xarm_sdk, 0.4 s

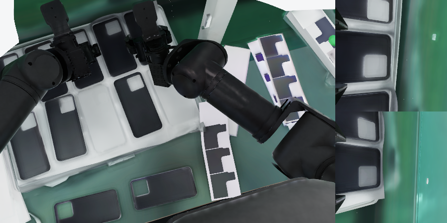R 594 -5 66, 73 5 -68, 6 -100 -1, 79. L 580 186 57, 42 6 -90, 13 -99 -1, 79. Camera 183 42 865, 22 -6 -97, -27 -96 0
right.set_servo_cartesian([594.3, -5.1, 66.1, -179.3, -47.0, 2.7])
right.set_gripper_position(628)
left.set_servo_cartesian([579.8, 185.8, 57.0, -179.5, -25.4, 7.1])
left.set_gripper_position(627)

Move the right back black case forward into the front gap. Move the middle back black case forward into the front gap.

right.set_servo_cartesian([594.7, -6.9, 66.3, -179.4, -47.0, 2.7])
right.set_gripper_position(520)
left.set_servo_cartesian([579.8, 185.8, 56.9, -179.6, -25.5, 7.1])
left.set_gripper_position(521)
